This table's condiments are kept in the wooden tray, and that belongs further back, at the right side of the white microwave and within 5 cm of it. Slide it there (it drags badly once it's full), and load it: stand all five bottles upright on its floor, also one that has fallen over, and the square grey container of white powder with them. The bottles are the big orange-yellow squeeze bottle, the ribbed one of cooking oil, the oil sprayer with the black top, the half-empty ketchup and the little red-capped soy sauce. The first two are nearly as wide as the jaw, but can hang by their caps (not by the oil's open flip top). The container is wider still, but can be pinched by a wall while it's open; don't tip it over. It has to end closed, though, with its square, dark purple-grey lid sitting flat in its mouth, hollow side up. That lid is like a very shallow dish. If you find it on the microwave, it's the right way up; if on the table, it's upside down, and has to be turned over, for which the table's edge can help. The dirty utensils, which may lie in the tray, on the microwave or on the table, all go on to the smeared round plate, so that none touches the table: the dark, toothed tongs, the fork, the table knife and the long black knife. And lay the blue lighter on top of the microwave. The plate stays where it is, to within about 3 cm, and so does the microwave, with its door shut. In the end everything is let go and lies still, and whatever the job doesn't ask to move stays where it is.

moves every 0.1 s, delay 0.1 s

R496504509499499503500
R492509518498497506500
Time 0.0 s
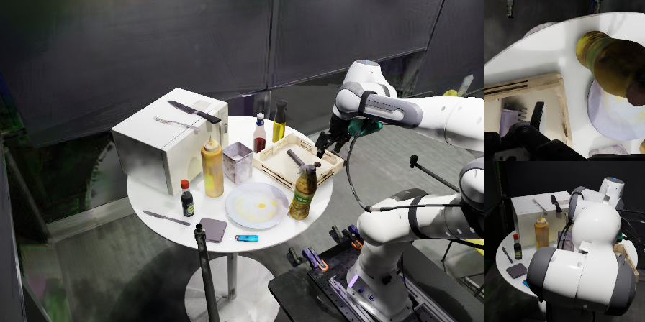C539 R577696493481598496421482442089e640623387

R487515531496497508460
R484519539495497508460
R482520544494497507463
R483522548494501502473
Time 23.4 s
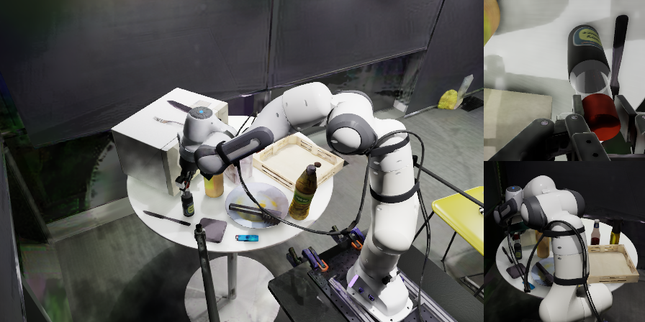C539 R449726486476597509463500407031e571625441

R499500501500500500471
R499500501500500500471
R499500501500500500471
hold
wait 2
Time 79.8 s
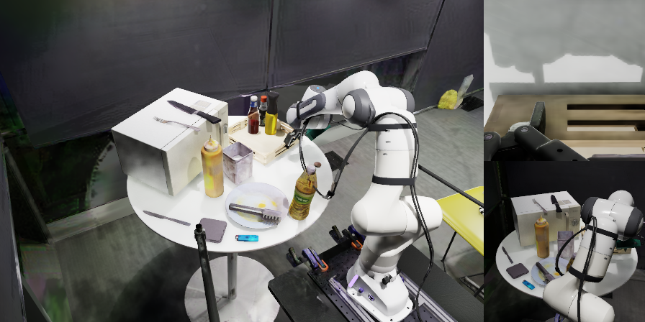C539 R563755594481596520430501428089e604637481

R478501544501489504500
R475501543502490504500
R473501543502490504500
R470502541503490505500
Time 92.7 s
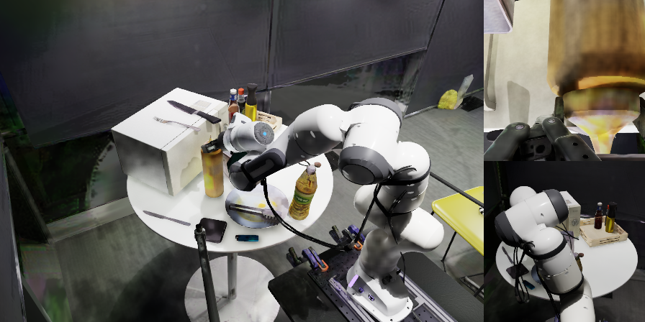C539 R471702519446559561425500434060e575620414

hold
hold
hold
hold
R499494499
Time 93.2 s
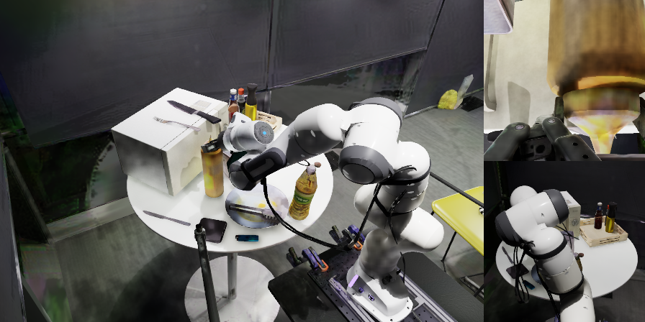C539 R471702520447559561425500434060e575620414

R499489499
R499481499
R499473498
R498459499
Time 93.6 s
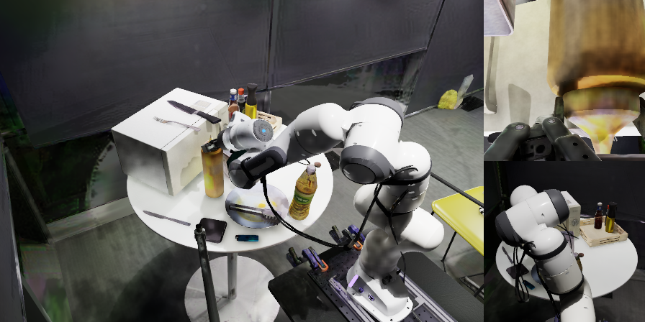C539 R471702519448561560425500434060e576619413

R498447501503499502490
R497444503504499503490
R497446504504499503490
R497458504504500503490
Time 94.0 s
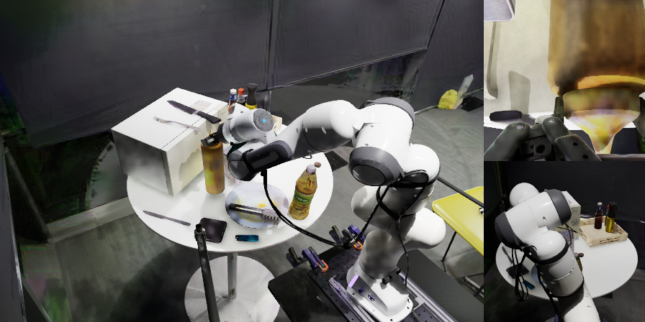C539 R471693518448562558425499434060e580618410

R497469504504500502490
R498476504505500502490
R498479504505500502490
R498478505505500502490
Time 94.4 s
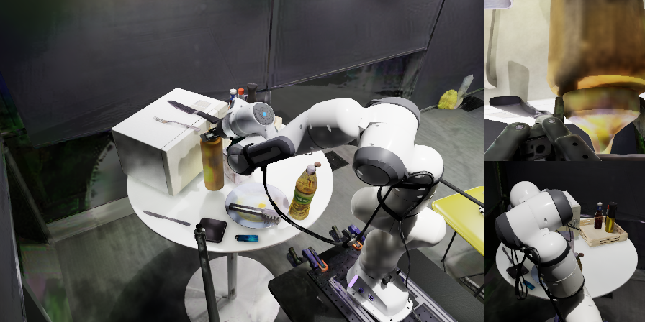C539 R471690518448563558425499434060e582617409

R498478505505500502490
R498480504505500502490
R498485503504501502490
R500491502503501501490
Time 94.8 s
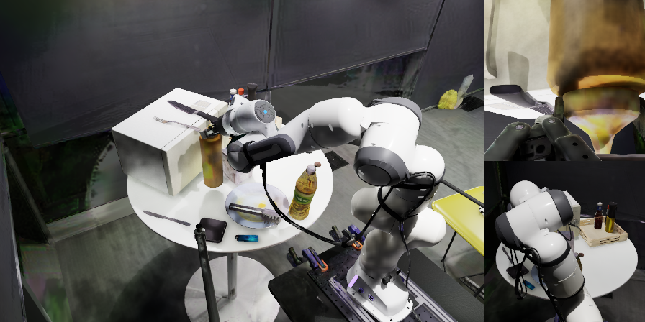C539 R471686519446561559426499433060e583617409

R501496502
R502499501
R502500501
R502501501
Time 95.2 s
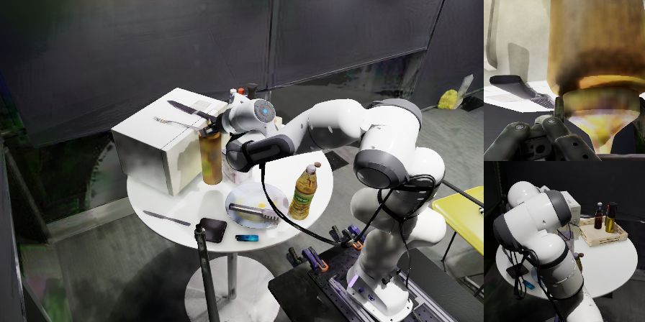C539 R470684519446559560425500433060e583617407

R502502501
R502502501
R502503501
R501503501
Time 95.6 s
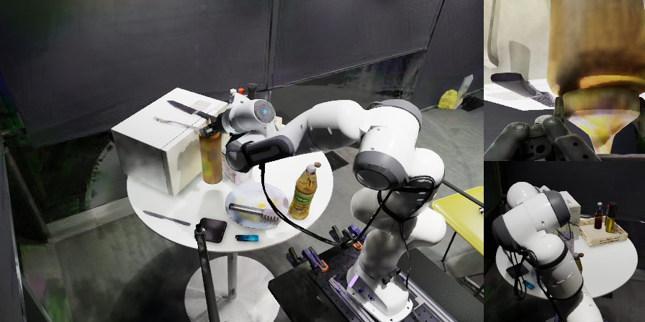C539 R470683519447559561425501434060e582617407

R501502500
hold
hold
hold
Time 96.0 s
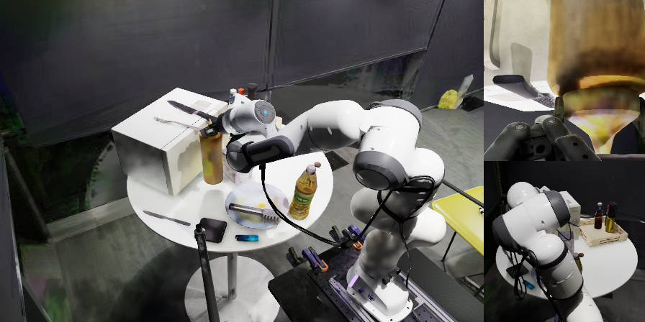C539 R471684519447559561425501434060e583617407

hold
R501491500500498501490
R503481501500496501490
R509463503500492500490
R513453505499487499490
R511466503498488498490
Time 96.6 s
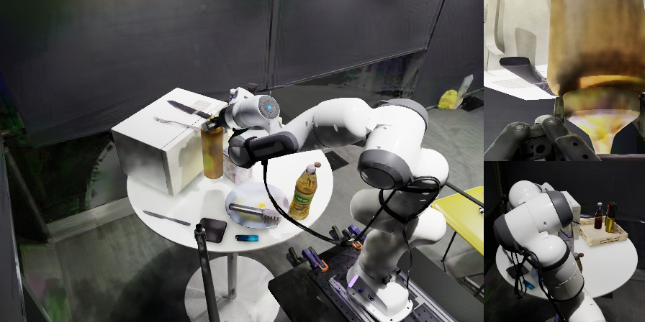C539 R473676521445556562426501433059e586616407

R513473508496486498490
R507488506495488497490
R512478511496484497490
R513478517497484497490
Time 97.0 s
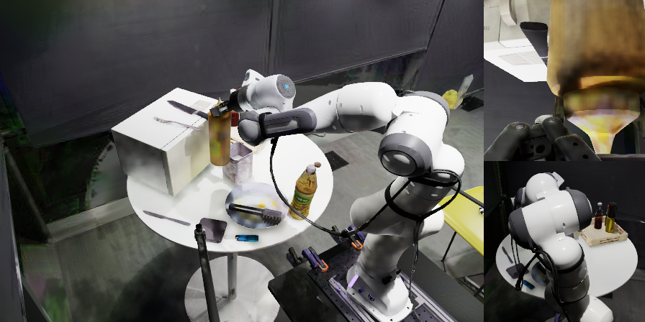C539 R480665525440556557432500427059e598612411

R515477522497484498490
R515480526498485498490
R504490516498487498490
R501497517498489498490
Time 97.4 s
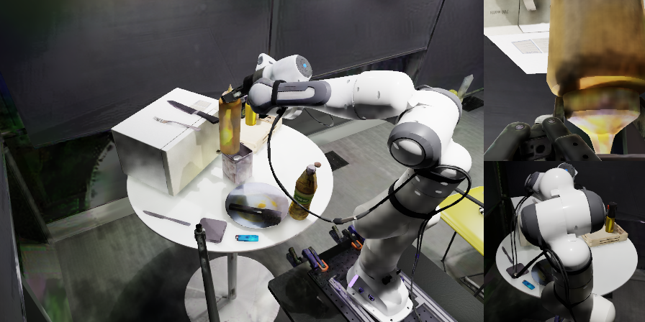C539 R490656534435557551439500421059e604611415

R500502519498490498490
R503504525497490498490
R499504519498491499490
R499505523498492499490
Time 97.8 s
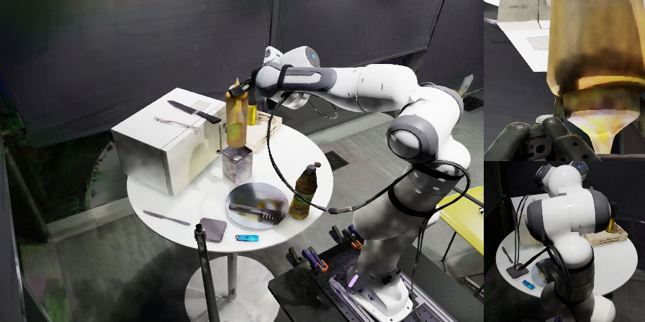C539 R496655542434557548442501419059e605611419

R498507525498492499490
R499509529497492499490
R495508522497493499490
R495509526498494500490
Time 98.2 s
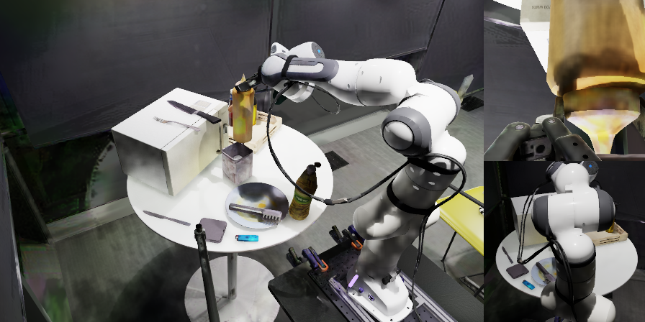C539 R501656552434558548443501418059e605611424

R494511528498494500490
R496513533498494500490
R493511525498494500490
R493512529498495500490
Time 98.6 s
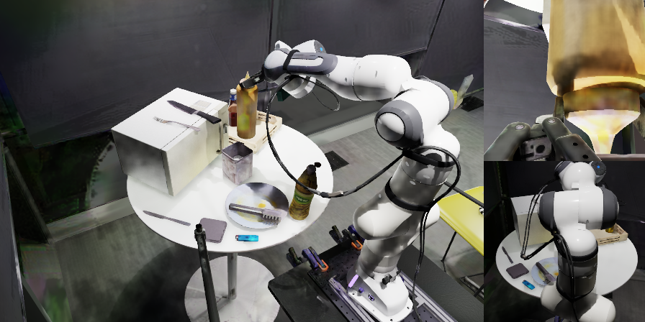C539 R505658562434558548442502419059e604611431

R491513531497496500490
R491515535497496500490
R489513527498495500490
R488515530498496499490
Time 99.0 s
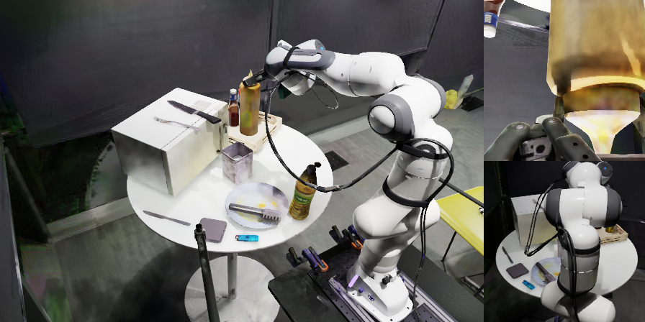C539 R508661572435558549440501420059e603613438

R487516533498497499490
R486517539499498499490
R485514530
R481515533498500500490
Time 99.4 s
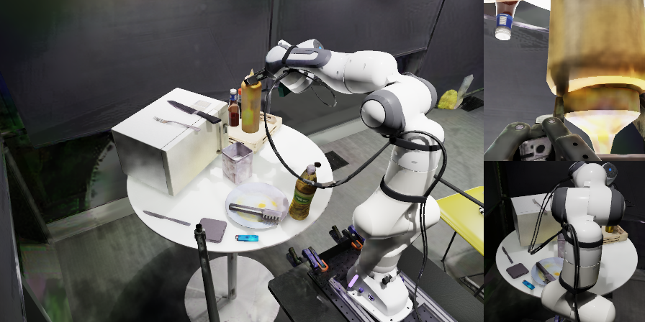C539 R509665582436558550439501421059e601615447

R478516536498501500490
R475517541498502500490
R475514532
R470516533499502500490
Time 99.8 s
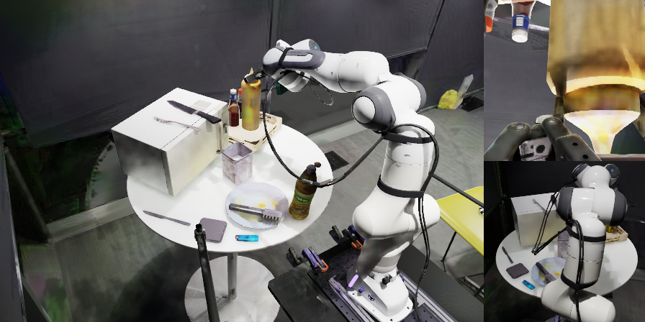C539 R509668593438559553436501423059e598619455

R465516534499503501490
R461517538499504501490
R464515529
R461517530499503500490
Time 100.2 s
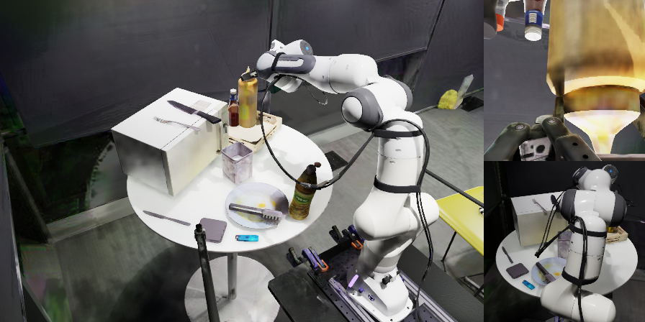C539 R505671603441558556431501427059e594625464

R459518532499504500490
R457518533499505499490
R461516526499503500490
R462519522499502499490
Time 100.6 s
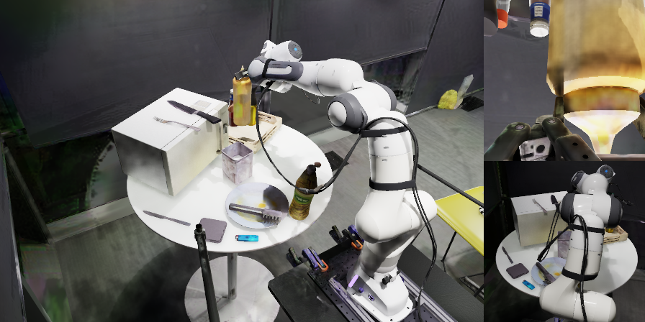C539 R499674612445558560427500432059e587632471

R465520519499502499490
R469520517499502499490
R471520514
R474519511498501498490
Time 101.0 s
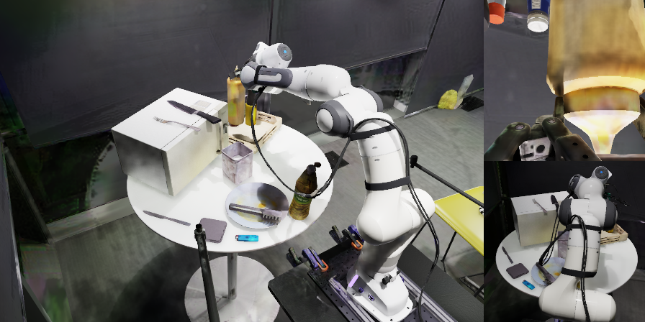C539 R493677617447557563424500435059e581640475

R477518509
R479517507498500498490
R480517505498500498490
R481518504498500497490
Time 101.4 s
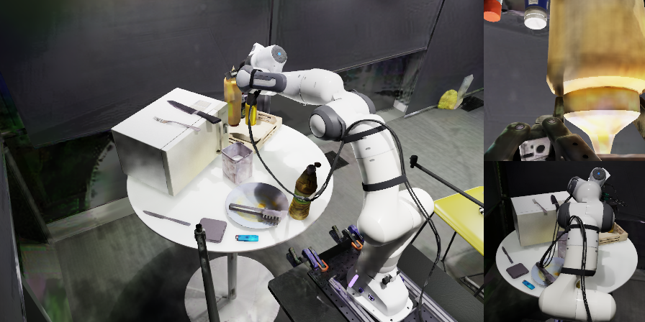C539 R489679621448556564422500437059e578645478

R481519504497499497490
R482518503497499497490
R485517501497499497490
R487515500497499497490
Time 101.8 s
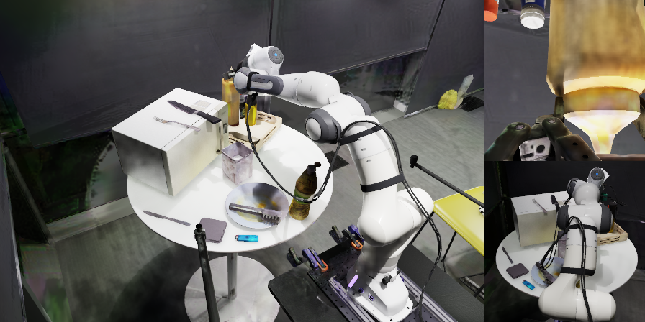C539 R487680622449556565421499439059e576648479

R489515498497498497490
R489514497497498497490
R490515497497498497490
R491513498498499498490
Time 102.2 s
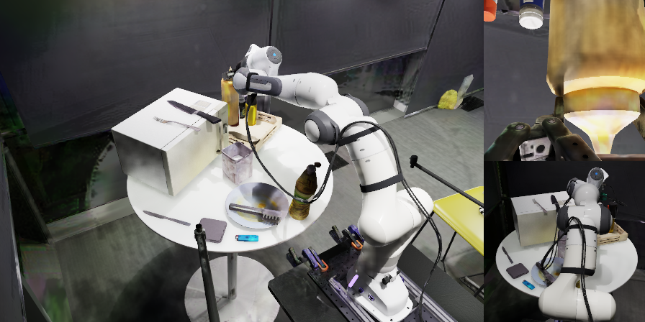C539 R486681622449557564421500438059e575650480

R494509499
R497505500
hold
R502498500
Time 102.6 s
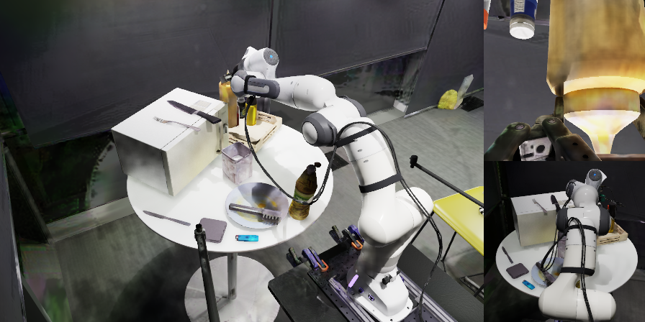C539 R484684622449559563422500438059e574652480

R502497500
R502498499
hold
R501501498
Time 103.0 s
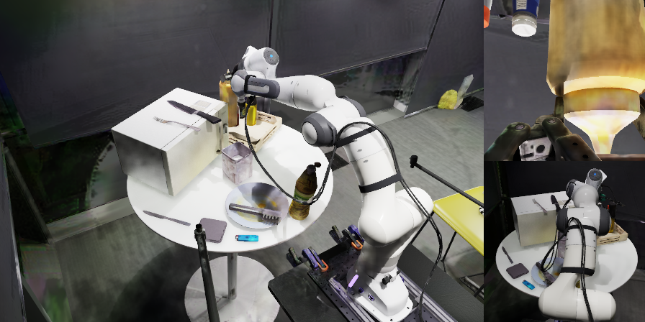C539 R484683622450558564422500438059e574652480

R501501498
R501501498
R501501498
R501501498
R500508498
R499516499
R498525499
R498530500
R497523500
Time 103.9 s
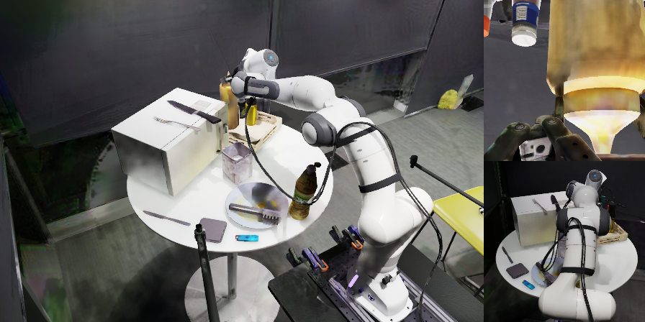C539 R484687622450560563422500438059e573652481

R497521501
R497518501
R498516501502499502490
R498511502502499501490
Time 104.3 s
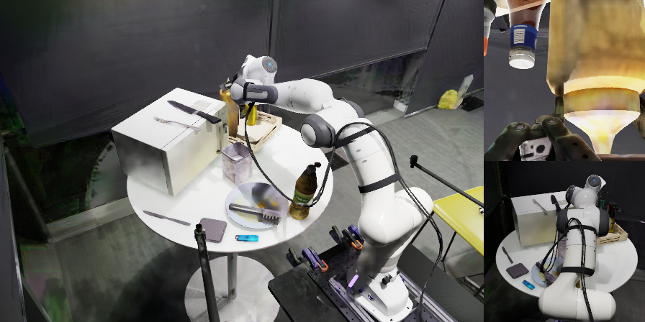C539 R484694622451561562421500438059e573654481

R499509502503499501490
R499508503503499502490
R499508503503499502490
R499510502503499502490
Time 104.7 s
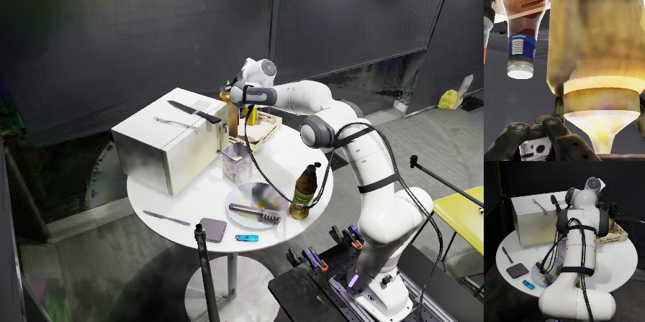C539 R484698622451561562421500438059e573655481

R499510503503499501490
R500510503503498501490
R500506503503498501490
R500503503503499502490
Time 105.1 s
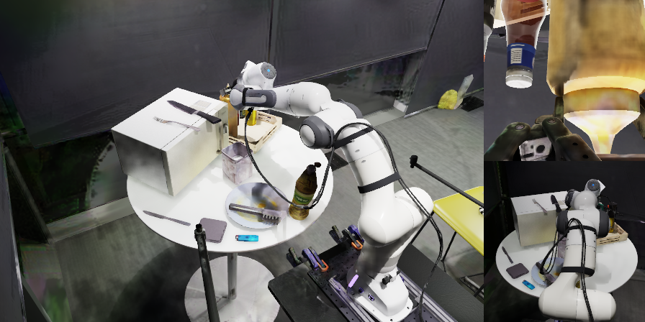C539 R484701622451561562421500438059e572655482

R500500503503499502490
R499500502502499502490
R499500502502499502490
R499500502502499502490
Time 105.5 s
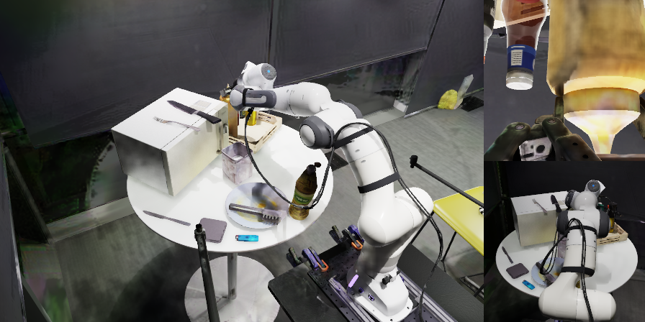C539 R484701622451561562421500438059e572656482

hold
hold
hold
hold
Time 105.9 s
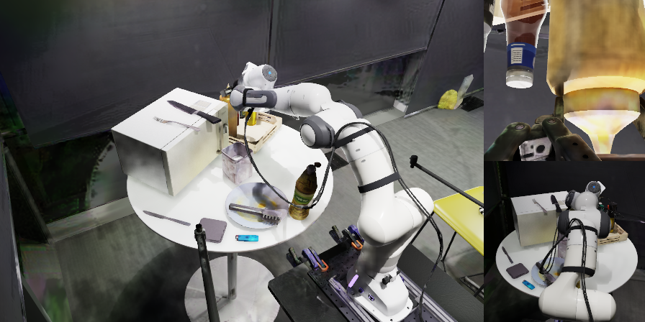C539 R484701622450559563422500438059e573656483

hold
hold
hold
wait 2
R500500500500500500526
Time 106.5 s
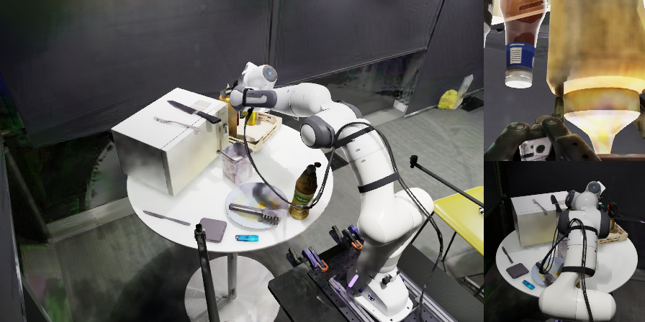C539 R484701622449559563422500437059e573656483

R500500500500500500526
R500500500500500500526
R501505498499500499519
R501514496497499498510
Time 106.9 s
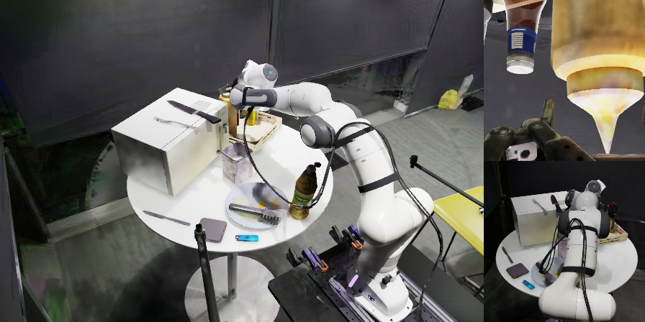C539 R483697623449556565422500438080e573656482

R502518496497499498500
R501517496497499498500
R501514497497500498500
R501509498
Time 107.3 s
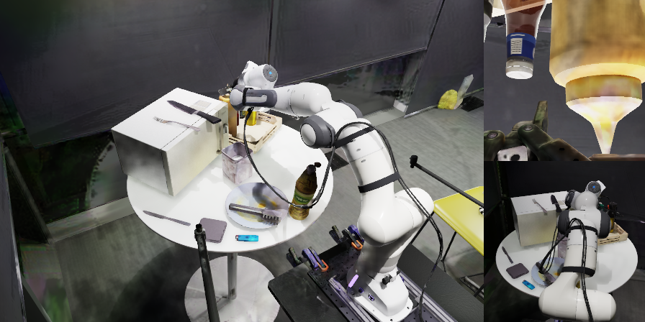C539 R483699622449557564422500438085e573656482

R501503500
hold
hold
R506491495
